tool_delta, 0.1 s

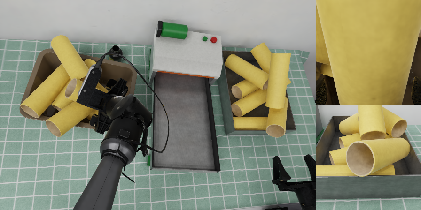R 499 587 60, -3 28 96, 100 -2 4, 100. L -49 602 209, -32 86 39, 35 -27 89, 76. Camera 733, 16 93 33, 99 -17 0

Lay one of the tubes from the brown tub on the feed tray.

L500497508499500500495
